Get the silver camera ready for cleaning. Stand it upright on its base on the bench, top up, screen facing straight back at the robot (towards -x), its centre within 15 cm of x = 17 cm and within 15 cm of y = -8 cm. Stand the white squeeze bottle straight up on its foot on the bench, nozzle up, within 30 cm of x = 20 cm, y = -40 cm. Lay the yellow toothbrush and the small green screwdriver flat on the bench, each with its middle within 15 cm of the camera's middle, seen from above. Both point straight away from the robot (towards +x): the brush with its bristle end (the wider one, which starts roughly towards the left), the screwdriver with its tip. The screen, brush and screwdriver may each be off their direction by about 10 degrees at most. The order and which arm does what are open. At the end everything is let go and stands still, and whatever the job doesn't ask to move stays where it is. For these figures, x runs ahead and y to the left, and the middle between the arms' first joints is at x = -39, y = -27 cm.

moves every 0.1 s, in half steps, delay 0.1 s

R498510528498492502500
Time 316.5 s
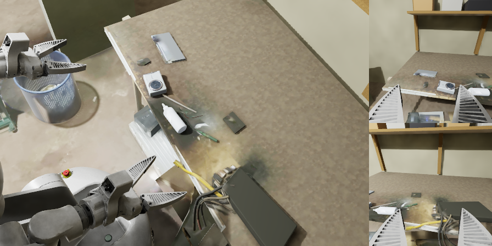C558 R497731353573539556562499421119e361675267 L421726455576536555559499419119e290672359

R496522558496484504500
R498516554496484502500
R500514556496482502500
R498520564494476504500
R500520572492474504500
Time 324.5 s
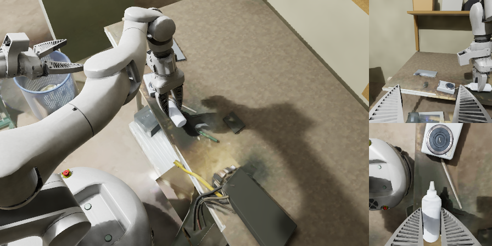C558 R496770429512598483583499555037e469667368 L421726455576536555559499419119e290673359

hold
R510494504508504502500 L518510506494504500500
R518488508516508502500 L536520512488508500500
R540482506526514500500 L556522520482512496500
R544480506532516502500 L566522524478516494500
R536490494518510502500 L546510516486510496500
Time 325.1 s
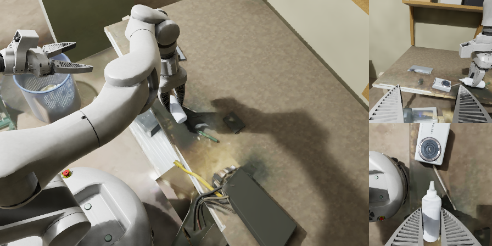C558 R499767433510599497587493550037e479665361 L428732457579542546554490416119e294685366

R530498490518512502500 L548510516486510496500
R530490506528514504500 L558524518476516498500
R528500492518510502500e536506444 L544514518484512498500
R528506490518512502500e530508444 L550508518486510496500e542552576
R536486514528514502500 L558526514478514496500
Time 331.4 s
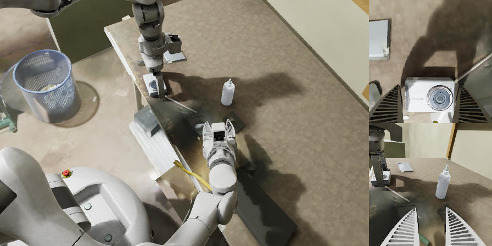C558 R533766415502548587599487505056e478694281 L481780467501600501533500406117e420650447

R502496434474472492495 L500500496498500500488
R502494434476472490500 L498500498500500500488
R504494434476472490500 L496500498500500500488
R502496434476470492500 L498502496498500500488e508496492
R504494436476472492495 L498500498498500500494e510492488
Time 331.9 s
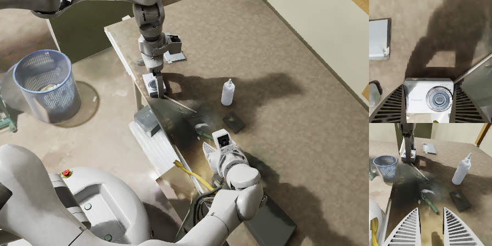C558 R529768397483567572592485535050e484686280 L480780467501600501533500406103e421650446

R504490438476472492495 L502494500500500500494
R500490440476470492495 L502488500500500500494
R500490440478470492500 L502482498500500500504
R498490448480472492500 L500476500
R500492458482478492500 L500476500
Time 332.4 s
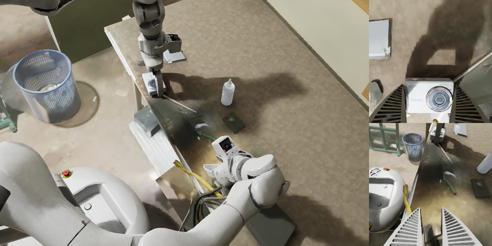C558 R527769379471582549578492561042e489681284 L480779467501600500533500406102e422648445

R502492468486482494500 L500478500
R502492486494490498500 L502486500
R502492488496492498495 L502488500
R500496482494490496495e510480502 L502488500
R500496484492490496500e512476502 L500486500e502482498
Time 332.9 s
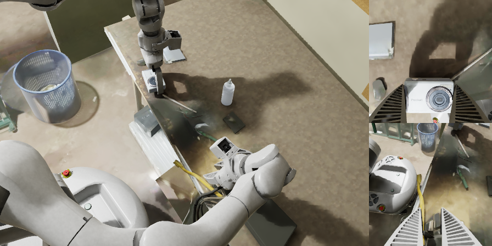C558 R526769371468588535570497572038e491679286 L480775467501600500533500406102e420646447

R510482496496494496500 L500488498e504480498
R508484498498496498500 L512482504
R502494492498496498500 L510486498
R502496492498494498500 L504492496
R502496492496494498500e510480502 L502494498
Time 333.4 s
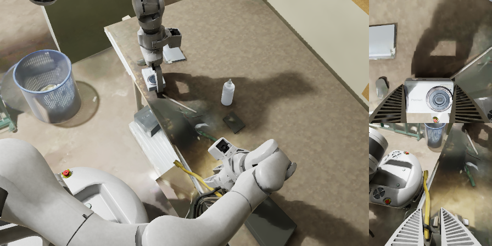C558 R526768368467590530565499576037e492676287 L480773467501600500533500406102e421643446

R502496492496496498500e510476502 L500494500
R514480510 L500494498
R508486510 L500496498e504488496
R502494508 Le504490494
R502494506 L510492498
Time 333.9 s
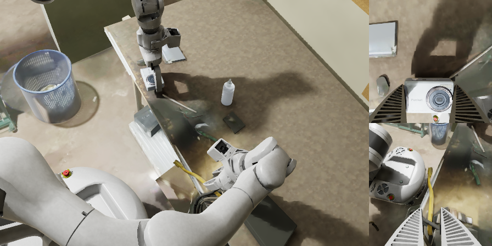C558 R526769366468591526563500578037e493674287 L479773468500600501533501406102e421643446

R502494506 L506494494
R502494508 L494502502
R502496504
hold
hold
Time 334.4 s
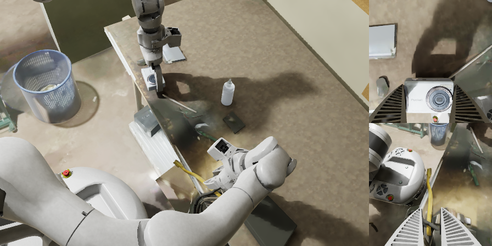C558 R526768366468591527563500577037e493674287 L480772467501600500533500406102e421642447

hold
hold
hold
L500498502502502490500
L500496502504502482500
R490510508 L494490506506502472500
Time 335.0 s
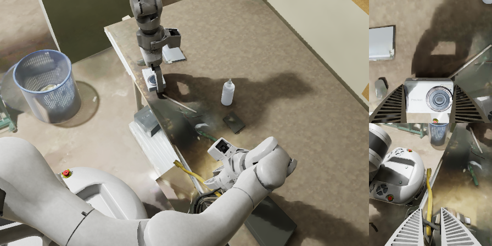C558 R526768366468591527563500577037e493674287 L481772466505600501531500405102e415641452

R480520516 L494488508506504464500
R464536524e502498504 L494488510506504460500
R456548528e502500506 L492488510506502460500
R474534532 L492490504506502462500
R482536522 L490494500506504462500
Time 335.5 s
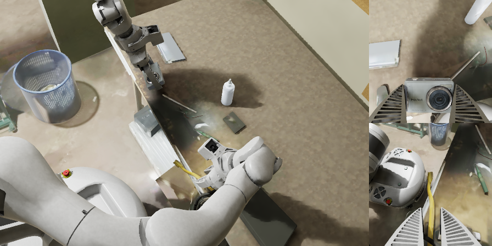C558 R519775371468591527563499577037e493674287 L481769468536593507527497404102e386639471

R486530508 L490498500506504462500
R492522498 L488498500506504464500
R500512494498498500494 L488500500504504464500
R500510494498498500494 L488502498504504462500
R498508494498498500488 L488506500506504462500
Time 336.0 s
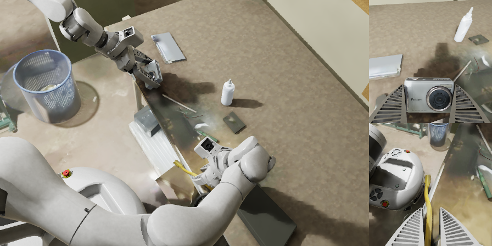C558 R517779374467590528563499577032e493676289 L481767468565575510520495402102e363647475

R498508494498500500488e506486500 L486508498506504464500
R500506492498500498488e506484500 L486510496504504464500
R500500500500500500489 L500500500500500500500
R500500500500500500492 L500500500500500500500
R500500498500500500492 L516476500504504490500
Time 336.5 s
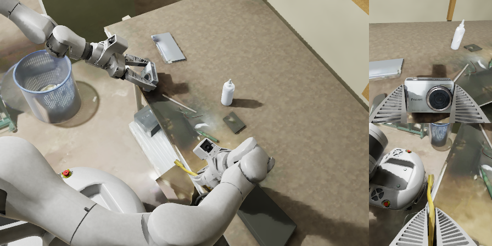C558 R516780373467590527563500578015e493675289 L480768469580560511517495402102e354655474

R498500498500500500495 L494504498
R498500500500500500495 L498504500
R500502500500500500504
hold
hold
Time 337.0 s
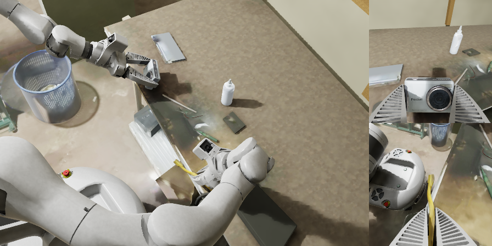C558 R516780373467590527563500578015e493675289 L480767469581557511517495402102e354655474

hold
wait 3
R498500500 L498498500502502490500
R498498502 L496500500504502480500
R496498504 L486510500504502472500
R494496506 L484514496506504468500
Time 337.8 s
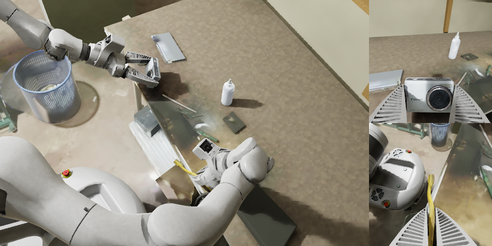C558 R516780374466590527563500578015e493675289 L481765469587547511514496401102e354660473

R488496512 L482520494506504466500
R482498518 L482522492504506464500
R480498520 L484522492506506464500
R480496520e506486504 L484526490506506464500
R480496522e508486506 L486526484504506468500
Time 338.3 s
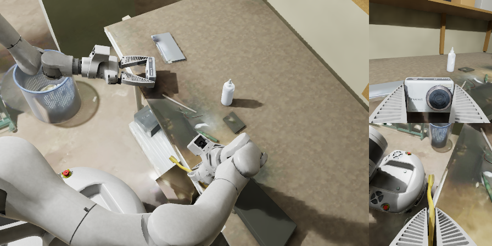C558 R512780377466590527563500578015e493675289 L479766471598516509509499400101e361681466

R480492524 L486528484504504472500
R484482526 L490524486502502484500
R488478520 L490526482e494542460
R492478516 L496514496e484520482
R494478512 L490520496
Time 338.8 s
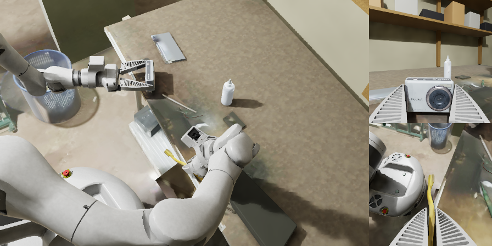C558 R508777382467590527563500578015e495673290 L478768469600498506506501400101e367701451

R498480512 L494516496
R500482510 L500508500
R498484508 L500506504
R498486508 L500504506e488510492
R498486506e508484504 L500504506e486510492
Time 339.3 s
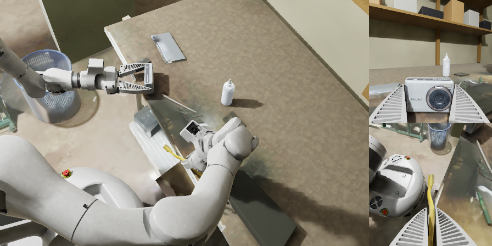C558 R507774384467590527563500578015e495671290 L477770469600499506506501400101e366703450

R498486506e508482504 L492516498
R504482510 L494512496
R502488508 L500500504
L502498504
hold
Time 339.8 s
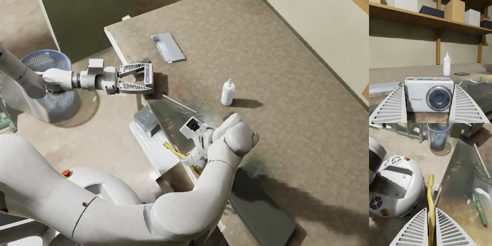C558 R507772385467590528563499578015e496669291 L477771469600499506506500400101e364703449

hold
L498502496
hold
Le496506494
Le498506494
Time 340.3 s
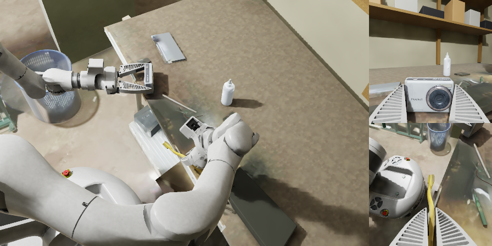C558 R507771385467590528563499578015e496669291 L477771469600499506506500400101e364703449

hold
hold
L502498504
L502498504
hold
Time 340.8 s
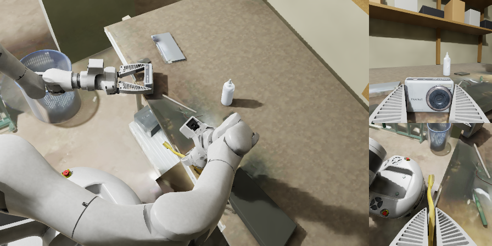C558 R507771385467590527563500578015e496669291 L477772468600500506506500400101e364704449

hold
hold
R500500510500510502500 L500500500500500498519
R502500520502520502500 L500500500500500498519
R506498530502530502500 L498500496500500506513
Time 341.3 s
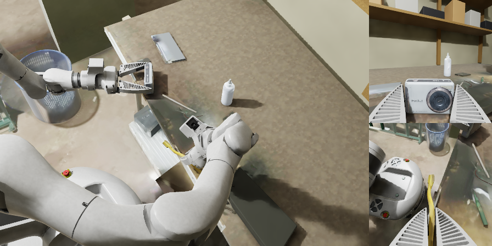C558 R507771387467590529566500575015e496669291 L477771469600499506506500400111e363703450

R508498532502538504500 L498500500500500512500
R508500532502542504500 L498492510500500520500
R506500530502542502500 L498490510500500526500e440410568
R506500530502540502500 L498486514500500528500e438404562
R506502530502540504500 L494494510498500530500
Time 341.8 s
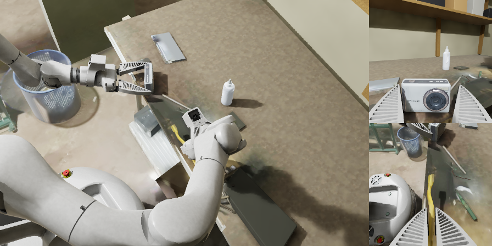C558 R508770396476588541587501549015e495669288 L477771468599515506506500400118e355690460

R506504530502540504500 L494494506498500532500
R506504530502540504500 L498490508500500530500
R506506530500540504500 L498490510500500530500
R504508530500540504500e492532510 L498492508500500530500
R502510530500540504500e490536514 L500490508498500530500
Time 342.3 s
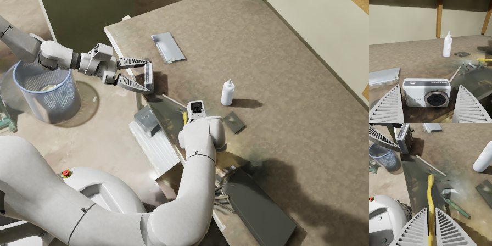C558 R511768406490586550599503514015e495672289 L475771468591541505506500400118e346669469

R492524522498538506500 L502490508498500528500
R496520526496538506500 L504490506500500528500
R500514532498540506500 L504492504500500530500
R504516532498540504500 L506492504498500530500
R504518532496540506500 L506492504498500528500
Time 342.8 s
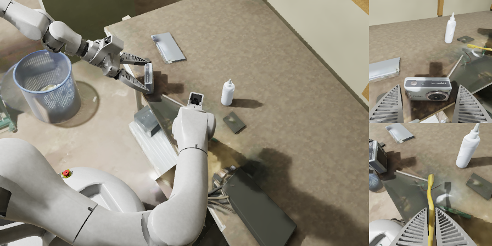C558 R511771414504586550597508478015e493680295 L474771468576565505506500400118e346657472

R504514534498540506500 L508492500498500528500
R506512534498540504500 L508494498498502528500
R504512530498540506500e478544540 L510494500498502528500
R504510530498540506500e478542540 L510496502498500530500
R498518520496540508500 L512496500498500530500
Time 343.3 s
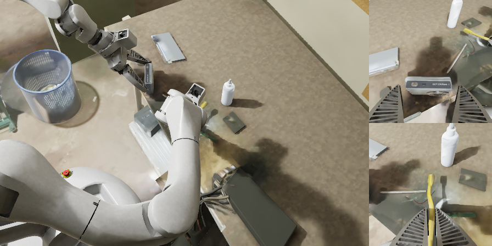C558 R513772422517588544583512446015e490688304 L473771469556582504506500400118e356652474

R500512520498540506500 L514494498498502528500e578498502
R504510520500532504500 L514494498498502528500e582500496
R500512516498524504500 L506504492496500530500
R504508506498514502500e504494514 L508502492496500518500
R504508504500506502500e510486502 L514496494498500516500
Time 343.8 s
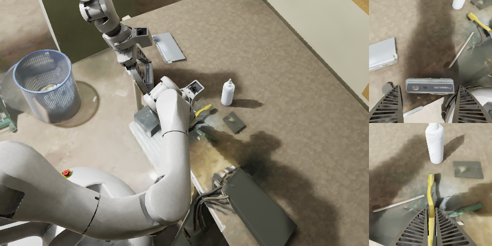C558 R512776426523590537566513426015e486694312 L473771469534594503506501400118e375651474

R514502504 L506500492496500522500
R514500502 L510498492498500516500
R508506498 L510496490496500518500e576472476
R508510498e510486496 L504502492496500526500e602464460
R508508498e514482496 L518486496498500516500
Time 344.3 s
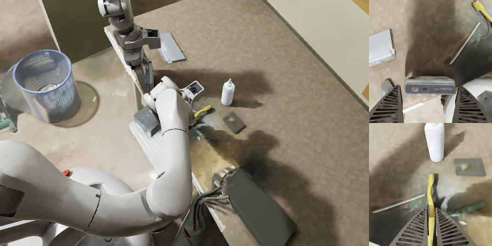C558 R511778426522590537565514425015e488692312 L472773470516599502506501400118e391648469

R518496502 L520488490496500516500
R514500502 L506498488494500524500
R508504498 L512496488498500516500e582476440
R508502498 L516492484e536482470
R508502498 L518490492
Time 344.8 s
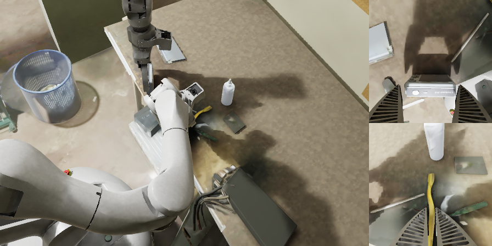C558 R512779426523590537565514425015e489690312 L472772469500600501505501400118e410643458

R508502498 L510496492
R508502498e506492498 L508498492
R506500500 L508498492
R508494502 L506500492
L504500494
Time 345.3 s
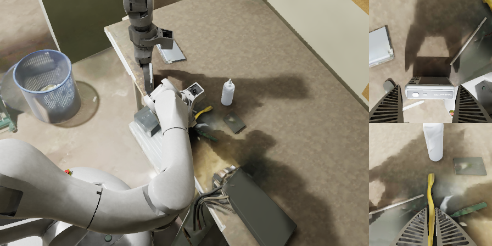C558 R512779426524590537565514425015e489689312 L474772469501600501506501400118e411642457

L502500496
hold
hold
hold
hold
hold
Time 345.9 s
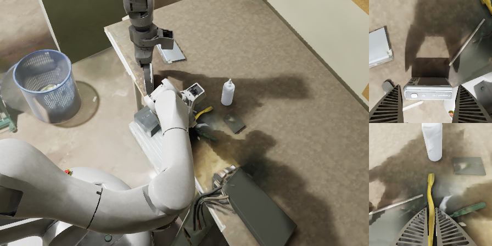C558 R513779426524590537564514425015e490689312 L474772469501600501506501400118e411642457

R500500502500500500517
R500498500500500500517
R500472500500500500512
R500444500 Le510480490
R510446498502486496500e526456484 Le512476488
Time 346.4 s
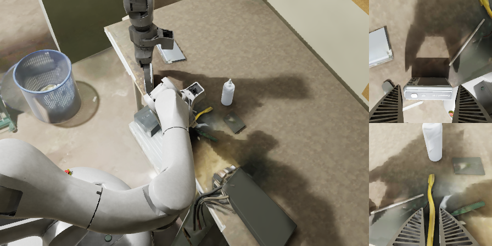C558 R512776426523590536564514424029e490688311 L474772468501600500506500400118e411641457

R514464492502472492500e528452476 L510490508
R524474490502466490500
R524484490502462490500 L490506504
R520494482502462492500 L492504502e512480486
R522494480502462492500 Le514478484
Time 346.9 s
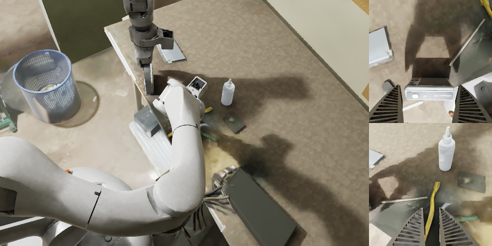C558 R514769425517588544582512444030e495679307 L473772469501600500506500400118e413639455

R522496480500462492500 L514488502
R522496482500462492500
R522494482500464492500 L494504502
R522496482500464492500 L494504502
R522496482500464492500 Le512484486
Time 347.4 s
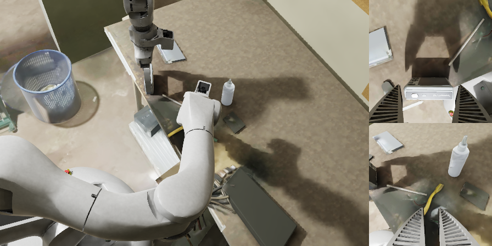C558 R517768422506586550597508476030e497674303 L474772468501600501506501400118e414637454

R520494484500464492500 Le512484486
R522492488500464492500 L510492502
R524492490498462492500e504492506
R524492490496462490500e504494514 L492504502500500502494
R516496492496464492500 L494504504500500502494
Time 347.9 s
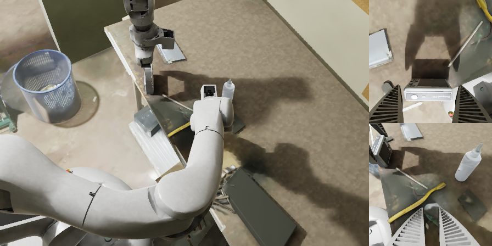C558 R521768417494587549600502509030e499670302 L475771468502600500506500400117e416635452

R514498492496464494500 L500500500500500500488
R520494494496464492500 L502500502500500500488e508486488
R520494494494462492500 L500500502500500500488e510486486
R518494496492462492500 L504496502500500498488
R518494496492462490500 L502498498500500498494
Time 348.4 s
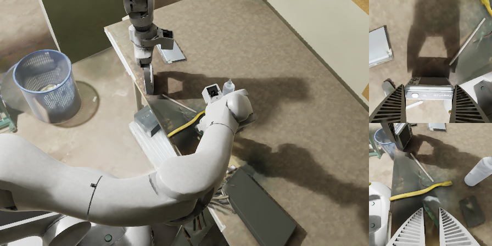C558 R524768413483590540591499541030e500668308 L474772469501600500506500400104e417634450

R516494496492462490500 L498498502500500500494
R516496496490464492500 L500496500500500500494
R514498498490464492500 L500494502500500500504
R508498502496476494500 L500496502e508488488
R506498502496478494500 L498494500e508486488
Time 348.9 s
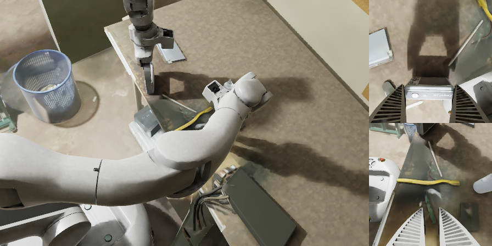C558 R527768411478594527574498567030e500666320 L474771469501600500506500400103e417633450

R510500494492474494500 L506486498
R508500498494476494500 L502488496
R506500500494476494505 L498492500
R506502496492474494505 L496492502
R504502498494476494500 L496492500
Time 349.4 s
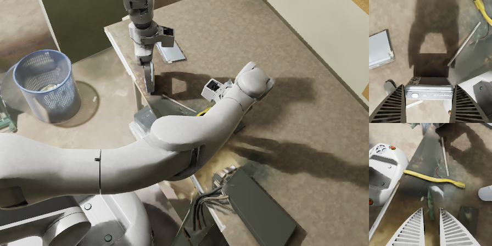C558 R528767410478596518559499581032e498667328 L475769469502600500505500400104e417630449

R500504500496486498500 L496494500
R500506498 L494498502
R500506500e502496502 L494500500
Re504492494 L496500500e504496494
R504494508 Le506496492
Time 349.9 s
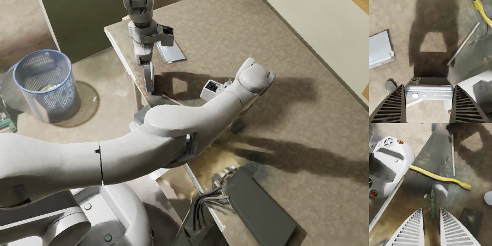C558 R528768409477597513552501586033e496668334 L474768469502600500505500400104e417630449

R502496506
R502502498
hold
hold
hold
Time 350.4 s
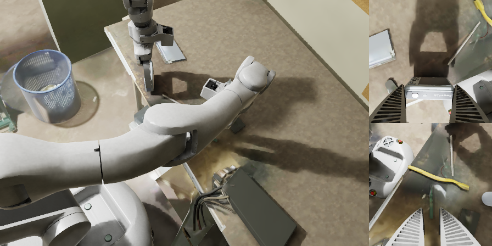C558 R529768410478597513551500586033e496667334 L474768469502600500505500400104e418629449

hold
hold
hold
L500502498500508500500
L502502494500518500500
L504500494502530500500
